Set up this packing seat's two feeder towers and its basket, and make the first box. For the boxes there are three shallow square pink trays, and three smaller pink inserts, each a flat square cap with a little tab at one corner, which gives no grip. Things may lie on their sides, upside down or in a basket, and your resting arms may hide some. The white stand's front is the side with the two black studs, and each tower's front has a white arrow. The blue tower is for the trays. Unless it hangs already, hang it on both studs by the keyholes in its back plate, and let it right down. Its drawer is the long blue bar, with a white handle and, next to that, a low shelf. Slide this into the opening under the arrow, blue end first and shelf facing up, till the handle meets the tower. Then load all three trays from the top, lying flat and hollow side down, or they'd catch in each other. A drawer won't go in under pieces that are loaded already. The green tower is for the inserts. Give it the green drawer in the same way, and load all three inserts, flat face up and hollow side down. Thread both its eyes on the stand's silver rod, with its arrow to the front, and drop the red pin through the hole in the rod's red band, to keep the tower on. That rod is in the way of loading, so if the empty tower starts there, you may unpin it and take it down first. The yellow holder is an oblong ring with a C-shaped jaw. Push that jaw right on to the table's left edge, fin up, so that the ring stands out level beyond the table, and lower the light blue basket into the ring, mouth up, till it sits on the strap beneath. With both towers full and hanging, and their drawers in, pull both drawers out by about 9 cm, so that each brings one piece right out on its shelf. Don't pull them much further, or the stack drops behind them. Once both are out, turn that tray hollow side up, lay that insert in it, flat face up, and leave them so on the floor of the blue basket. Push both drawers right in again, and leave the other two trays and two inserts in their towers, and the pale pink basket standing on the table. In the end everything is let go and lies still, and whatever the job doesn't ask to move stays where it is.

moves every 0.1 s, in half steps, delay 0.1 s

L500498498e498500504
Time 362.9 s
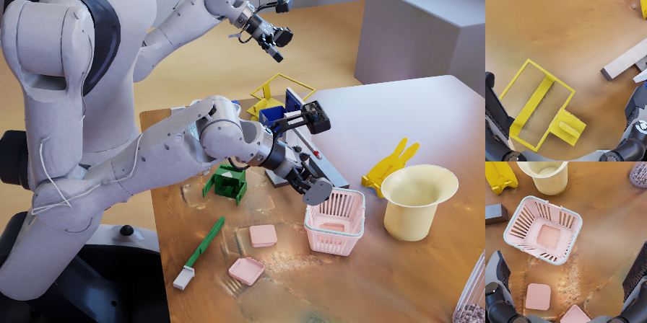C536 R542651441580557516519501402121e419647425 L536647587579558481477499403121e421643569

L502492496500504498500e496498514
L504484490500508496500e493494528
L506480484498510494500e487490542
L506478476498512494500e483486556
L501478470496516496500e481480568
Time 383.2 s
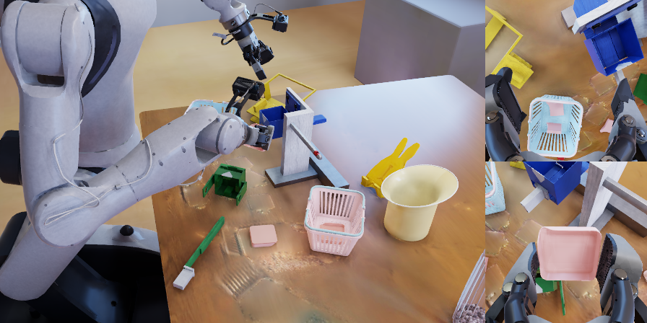C536 R511662501541550576588500453063e423642407 L519647563556582488484497401095e462522586

L515468562502516476500
L507484534502508488500
L500496514
Le494502510
Le494502510
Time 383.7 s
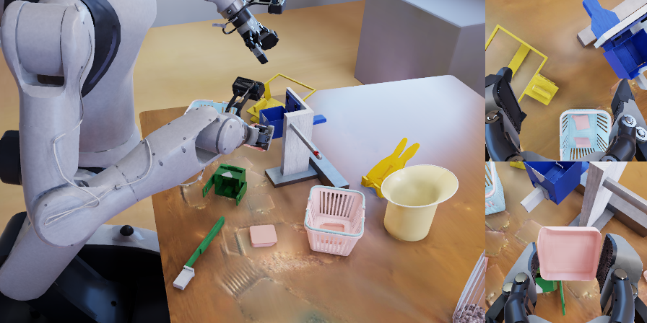C536 R511662501541550576588500453063e422642407 L521643572563577485477500403094e456520590

hold
hold
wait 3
R498490500514504510490 L496496480492492514500
R496480500528508519490 L491494462483482530500
R496474496537512527490 L495482444477478538500
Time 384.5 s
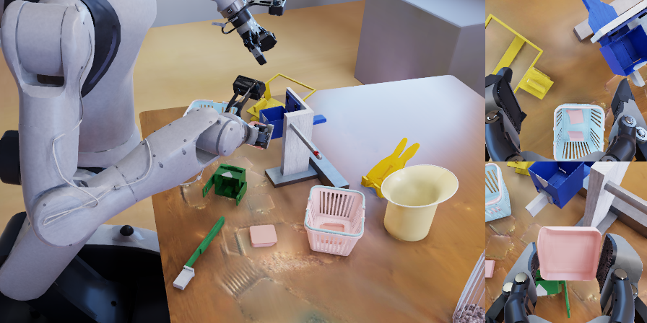C536 R511660502539544580587510452063e421643408 L519644568554583484484491402095e455519590

R496472496541512531490 L495480438477476542500
R496470496545512533490 L497478436475476543500
R496470496545514533490 L497480436475474543500
R496472496543514533490 L497484438475474545500
R494472498545512533490 L493486436475474547500
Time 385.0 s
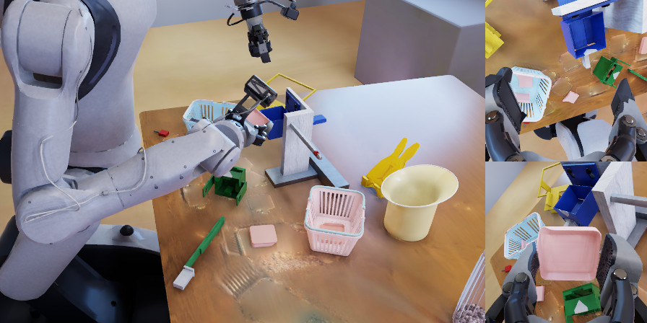C536 R509650502539521590573553456063e414643411 L515639552522594473517469406095e456518588

R496472498545512533490 L495486438475472545500
R496472498545512533490 L493486436475474545500
R494470498545514533490 L491488436475474547500
R494472496545514535490 L493488436475474547500
R492472498545512535490 L493488436473474547500
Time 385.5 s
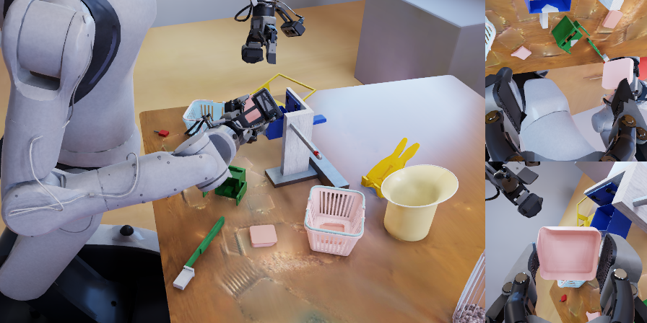C536 R508641501547494588546587482063e404643419 L512634534488586451556465425095e466526586

R494470498545512533490 L491488438475472547500
R494468498545512533490 L491490438475472547500
R494468498545512533490 L491490436475474547500
R494472498539510527490e459490549 L489490438475474547500
R494478500530508521490e465490545 L489490438475472547500
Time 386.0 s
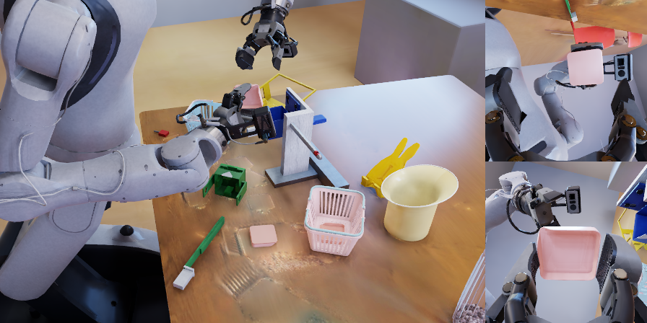C536 R507634501558478579522597511063e397642426 L510631520472566430582478447095e474534586

R496486500516504512490 L491492446477476540500
R498496500506502504490 L491494456481482534500
L496498476490490518500
L498502492498498506500
hold
